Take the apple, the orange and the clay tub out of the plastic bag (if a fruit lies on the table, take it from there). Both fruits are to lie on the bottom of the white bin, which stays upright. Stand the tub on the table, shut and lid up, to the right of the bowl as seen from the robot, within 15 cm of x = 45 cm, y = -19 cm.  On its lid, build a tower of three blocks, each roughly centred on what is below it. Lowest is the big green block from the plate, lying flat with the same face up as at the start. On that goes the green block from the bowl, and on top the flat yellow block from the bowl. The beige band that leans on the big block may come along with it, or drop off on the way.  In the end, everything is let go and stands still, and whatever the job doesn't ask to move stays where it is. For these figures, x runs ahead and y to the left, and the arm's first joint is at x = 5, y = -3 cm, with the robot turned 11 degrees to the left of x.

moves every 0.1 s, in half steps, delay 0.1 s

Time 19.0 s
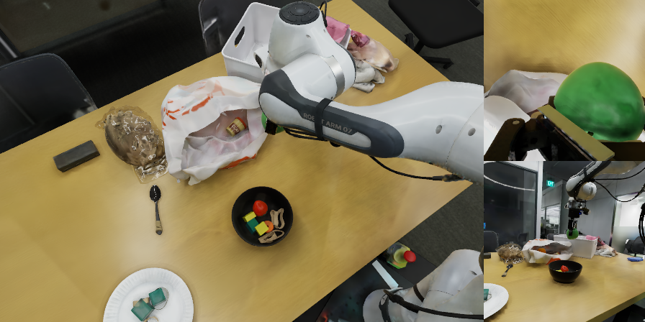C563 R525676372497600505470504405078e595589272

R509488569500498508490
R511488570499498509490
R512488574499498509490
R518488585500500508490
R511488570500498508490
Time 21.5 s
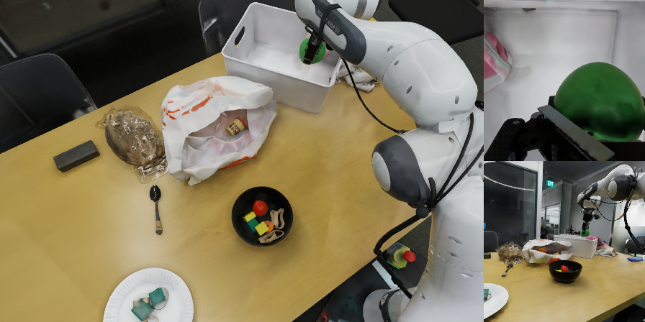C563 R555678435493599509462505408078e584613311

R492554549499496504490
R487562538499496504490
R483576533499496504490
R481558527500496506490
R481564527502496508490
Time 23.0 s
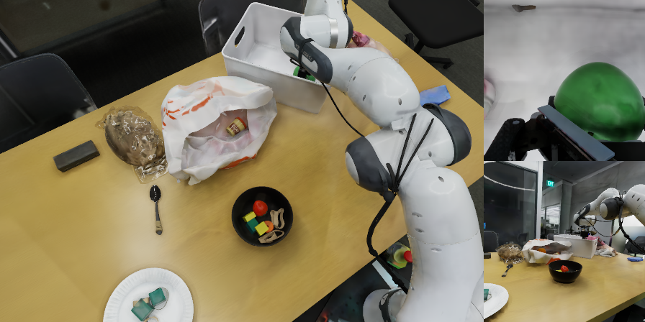C563 R556713441499600502463502407078e580631323

R483516518505498511490
R482516516505498511490
R482518516505498511490
R484514515505498511490
R484508515504498511490
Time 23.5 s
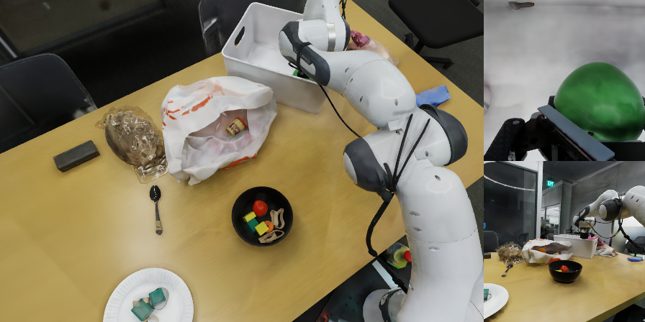C563 R556717442500600502463502407078e579633323

R484504515504500511490
R484500515505500511490
R484498515505498511490
R484498515505498511490
R487498512503498510490
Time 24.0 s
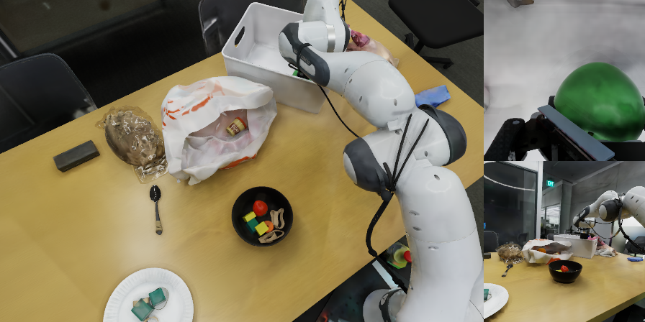C563 R556718442498600503463502407078e580633324

R492498509502500506490
R495498506
R495500504
R496500501
hold
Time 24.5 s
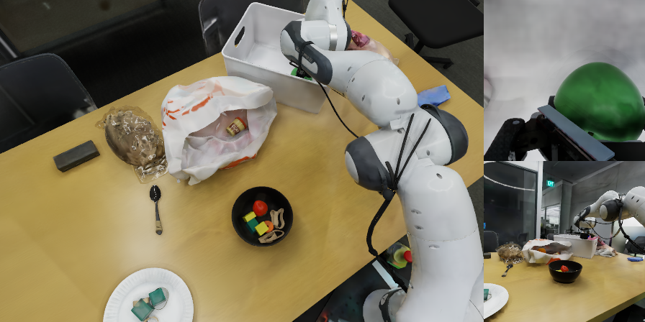C563 R554717443495600504463502407078e580633324

hold
hold
hold
R502500499500500500514
R502500499500500500510
R502500499500500500510
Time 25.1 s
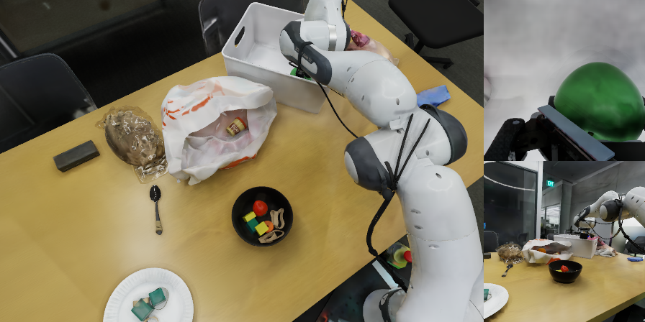C563 R554718444495600504464502407080e580634324

R502500499500500500506
hold
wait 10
R501452497503500501500
R503404497503500503500
R504358492506500505500
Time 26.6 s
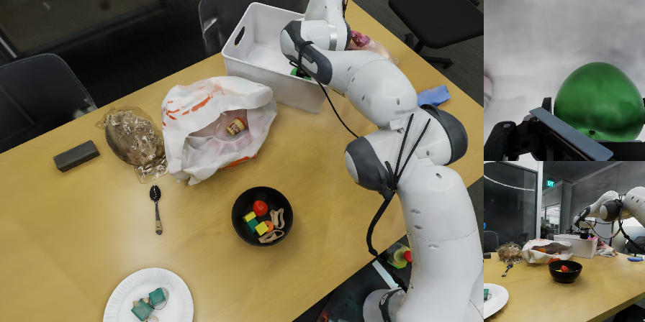C563 R554716444494600505464503407088e581633324

R505330484504500507500
R504322474502500508500
R504326467500500506500
R480356441502506508500
R456384417505512511500
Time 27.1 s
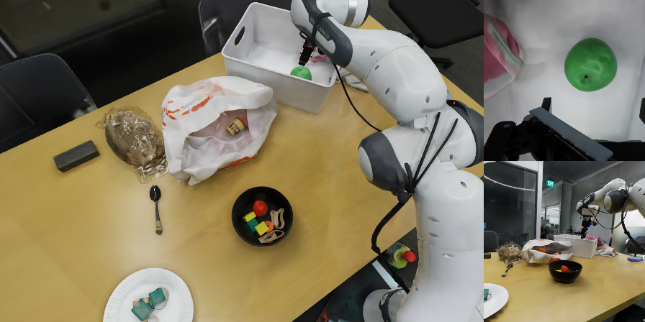C563 R554689445490599511463506407088e583624319

R438434400504518511500
R430474390503520510500
R436502388502522508500
R460512406501518504500
R467514408503518503500
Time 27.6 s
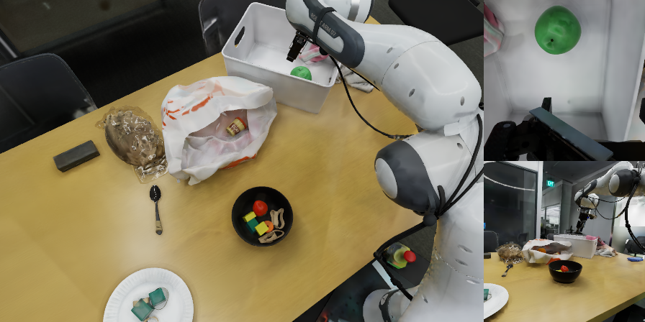C563 R542674434483597517457508410088e583609307

R465512408503520503500
R457510402505522503500
R465506415504518501500
R462506411505516503500
R460506412506518505500
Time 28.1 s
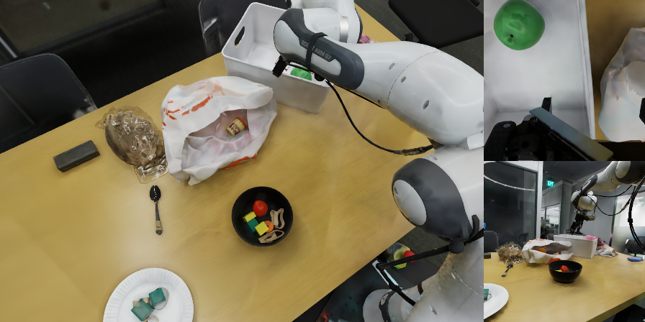C563 R532677421480595522448509415088e584600295

R454506407506520505500
R464504417505516503500
R459504414506516505500
R457502415506516505500
R449504409508518506500
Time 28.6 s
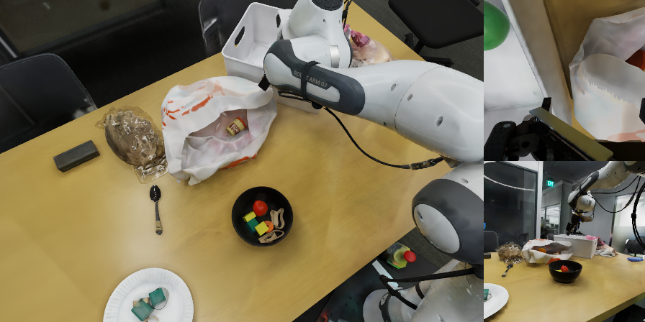C563 R523679410478594527441509420088e585595286

R457502421506514505500
R456502417506514505500
R454502418506516506500
R448504414508518506500
R457502423506514505500
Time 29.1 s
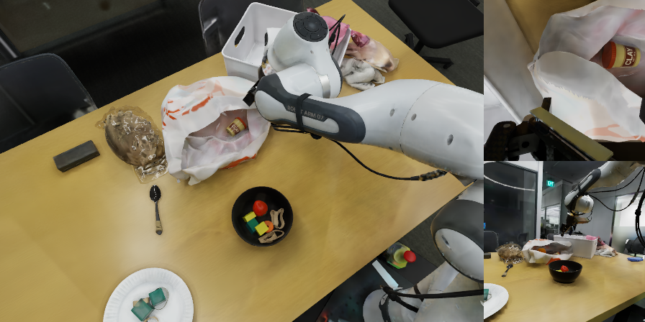C563 R513681399477592533434510426088e587593280

R453506422506514506500
R450510426506516506500
R445516423509518508500
R454514433506514506500
R450524440506516506500
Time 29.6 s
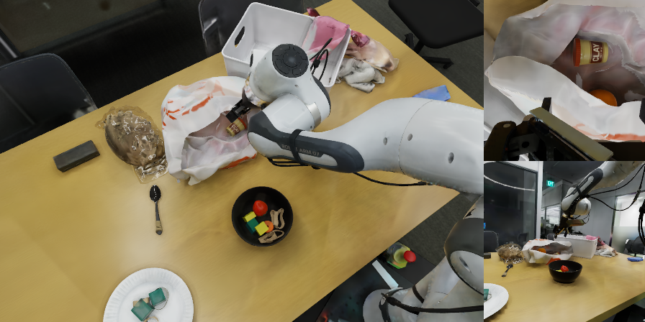C563 R502684387476589538427510432088e588591276

R450532446509516508500
R442538449509518510500
R449538457509516508500
R452540467506514506500
R457538478506512505500
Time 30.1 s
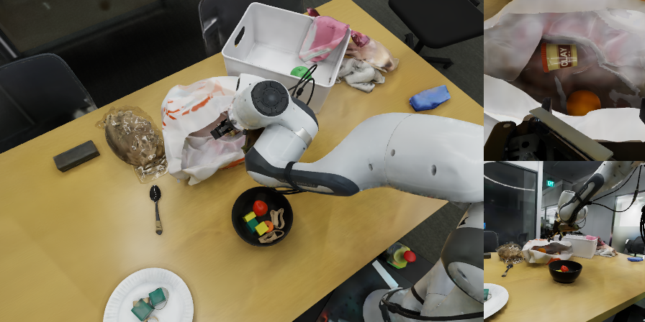C563 R493690379476586544421509439088e585592276

R464534486506512505500
R467530489506510505500
R471524494506508505500
R475518495505508503500
R479514498505506503500
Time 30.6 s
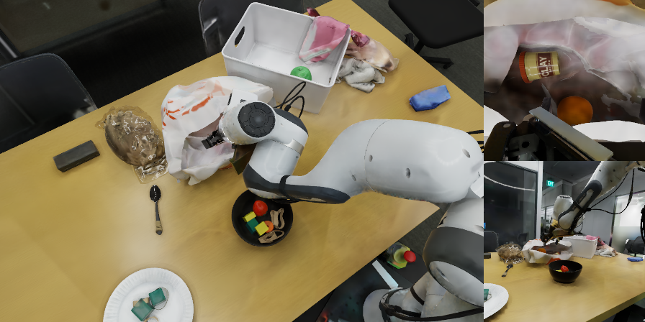C563 R487697376475585547418507444088e581593277

R479512498504506501500
R477510501504506501500
R477510501505506503500
R478508503507504502500
R484504503504504501500
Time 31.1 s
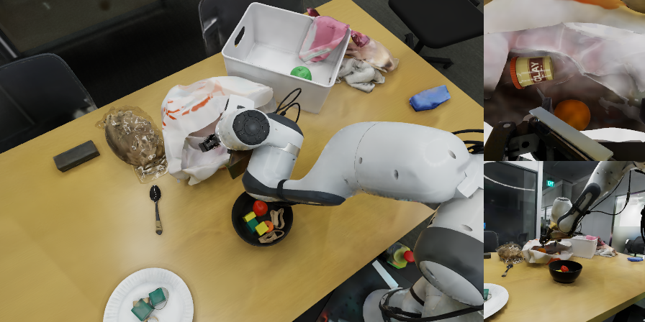C563 R485700375476584548416507446088e579594277

R486502502
R489498504
R489496504
R490496503
R490498501
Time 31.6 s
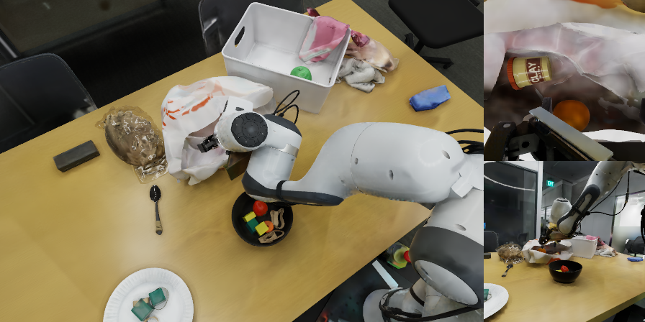C563 R484700375476584549416507446088e578595278

R492498500
R496500501
hold
hold
R504500501
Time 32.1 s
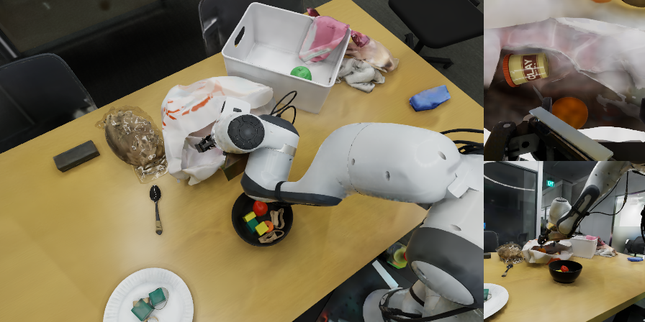C563 R483700375475583550416507447088e577595278

hold
hold
hold
hold
R489508524504500501500
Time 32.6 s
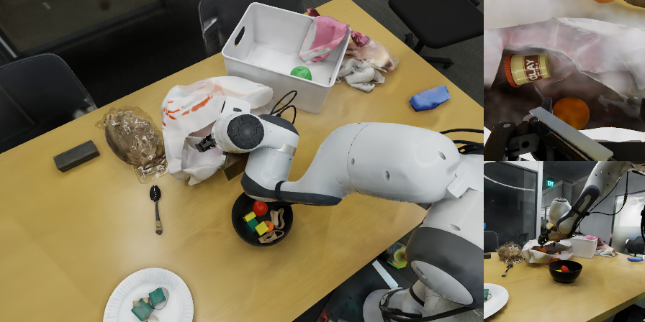C563 R483700375476583550415508447088e576596278

R476516551508500504500
R471520561509500503500
R459530578511498507500
R453534584513498508500
R454532581511498509500
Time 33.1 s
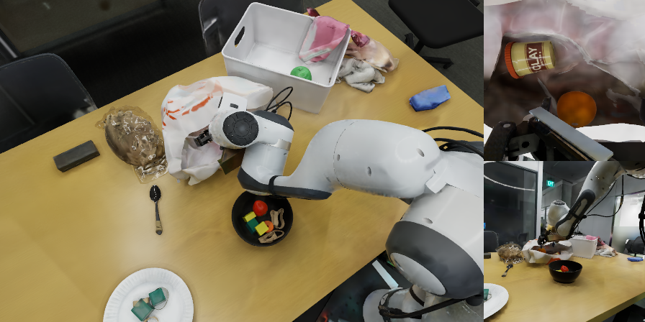C563 R481702383477581554415510448088e572599281

R453532586511498509500
R451532591513496508500
R455528583511496509500
R453534586512498511500
R452538588512498511500
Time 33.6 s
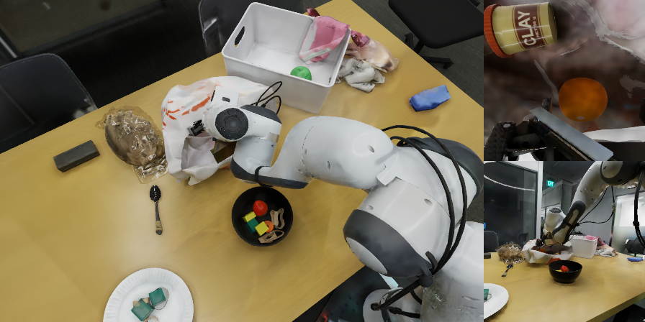C563 R475707395475577558415511449088e563607287

R457534578510498512500
R461538571507498508500
R465538563505498509500
R467538556502498508500
R471538547500498508500
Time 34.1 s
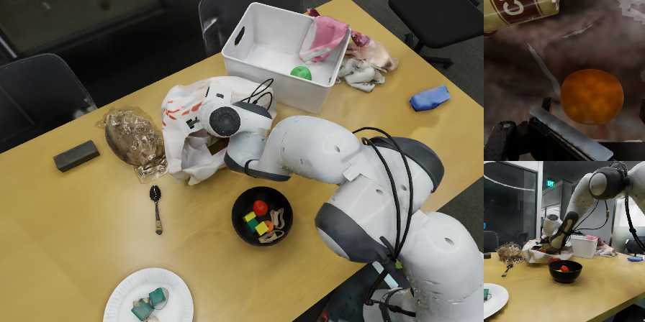C563 R470712407474573563415513449088e555617293

R473536540499498509500
R480526529499498509500
R482522524498496507500
R484518522498496507500
R486518521498496507500
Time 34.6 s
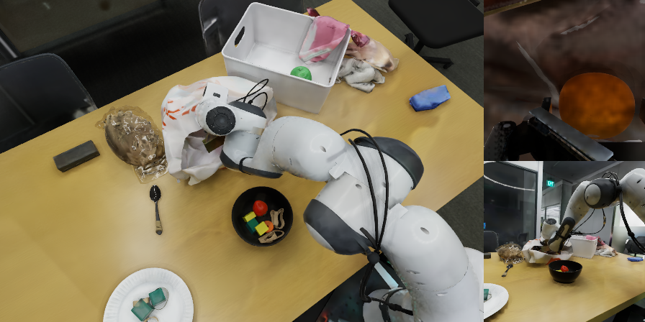C563 R466718413474572564414513450088e552624298

R488520521498496507500
R488522521497496505500
R488522521497496505500
R488518516497496505500
R492514513497496505500
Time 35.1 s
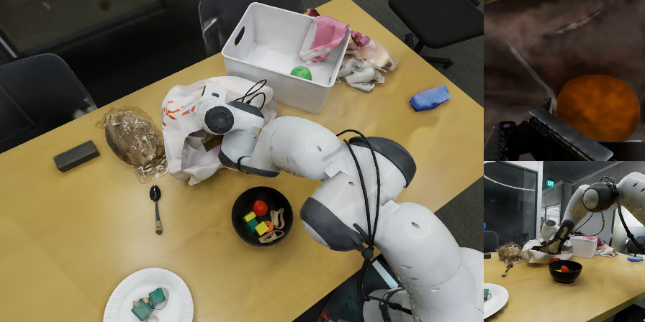C563 R465720415473572564414512450088e552627300

R495510510497494503500
R496506508497494503500
R498506507497496503500
R498506507497496503500
R499506504
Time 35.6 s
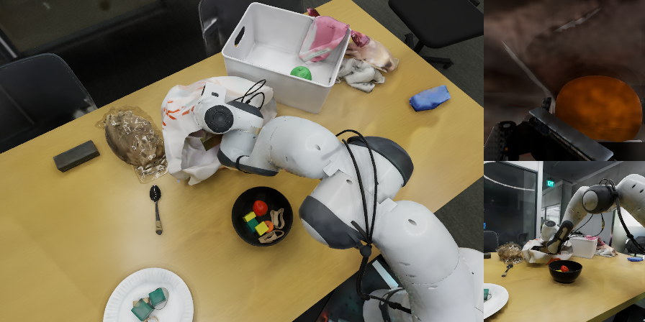C563 R464721416472572564414511450088e552629301

R499504503
hold
hold
hold
hold
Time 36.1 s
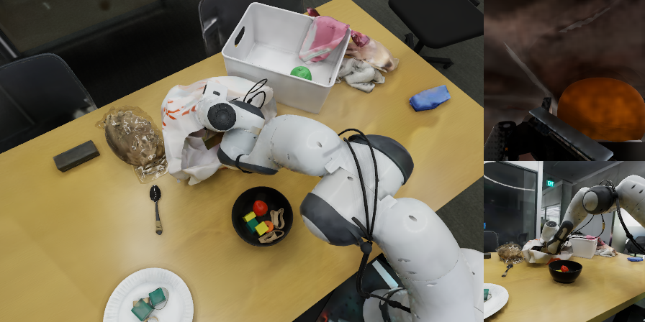C563 R464722417471573562415510449088e552629302

hold
hold
hold
R500500500500500500460
R500500500500500500460
R500500500500500500460
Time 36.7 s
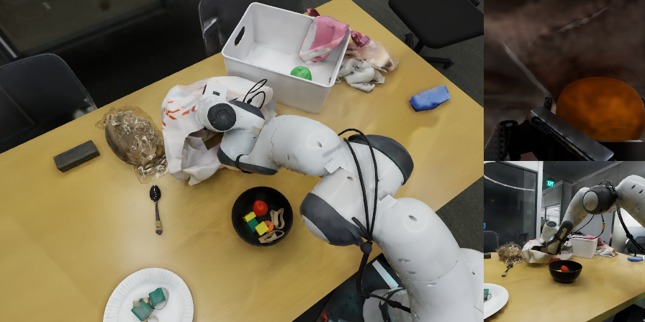C563 R464722417470572562415510448081e552629302

R500500500500500500460
R502502499500500500460
R502502499500500500460
R502502499500500500460
hold
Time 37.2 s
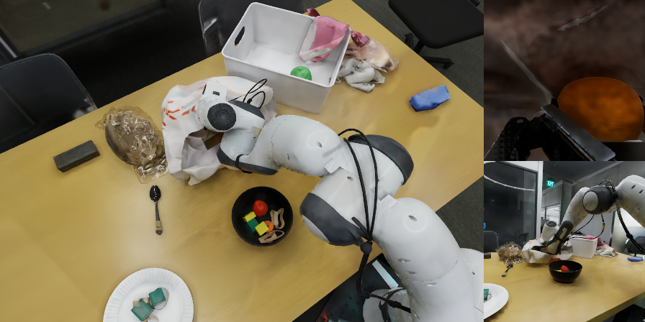C563 R464722417470572562415510448073e552629302

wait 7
R512476479
R520452458
R535432431
R547416408497502497490
R557422392490504495490
R563434384486504494490
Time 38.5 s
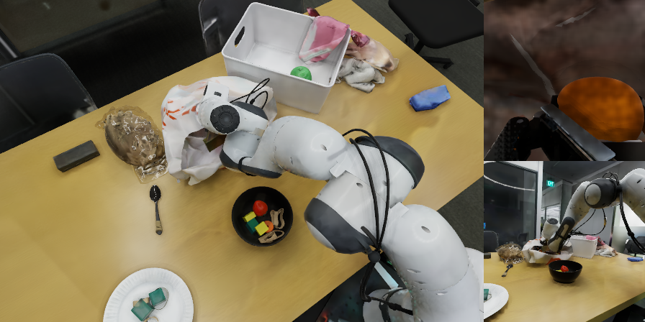C563 R465716412469571563416510447073e553624298

R569448384485506492490
R562464410487504492490
R560468410487504492490
R561468408486504490490
R561464399486504490490
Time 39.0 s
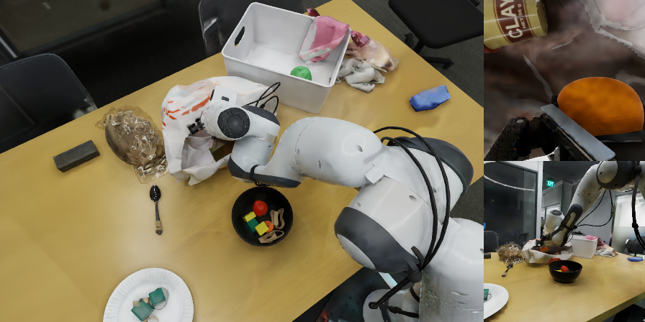C563 R471708397470576558416508447073e561609289

R551466415489502491490
R564446409486500490490
R579430402486498488490
R595402435488490487490
R605380467488484489490
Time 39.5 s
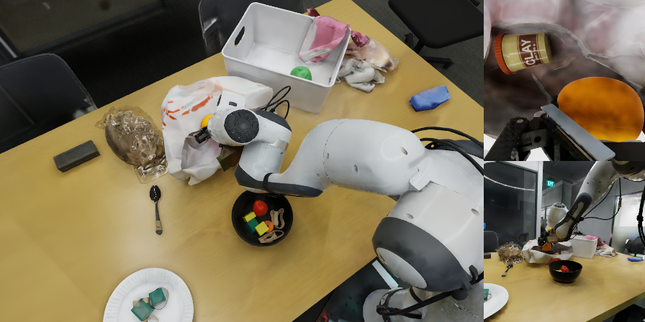C563 R480702384474581552416507446073e571599282

R615378513491480490490
R617388541493478490490
R603420550493480490490
R582446550493482492490
R563462549493482492490
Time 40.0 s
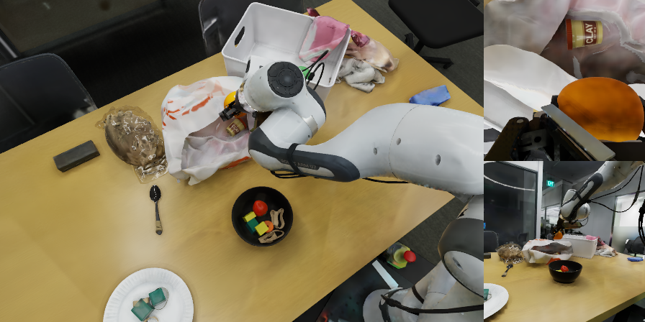C563 R499683391472584546423509437073e587592277

R538474534494486494490
R532476542494488495490
R532478551494488495490
R539480565494486495490
R527484554496490495490
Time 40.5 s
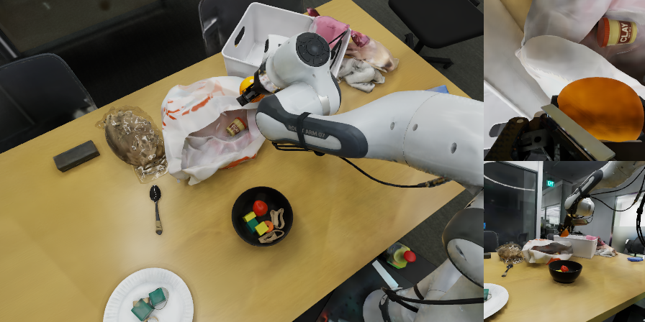C563 R508679399470585543427509432073e589591278

R529486560496490495490
R528486563494488495490
R533484572494486495490
R525486559494488495490
R525484561494488495490
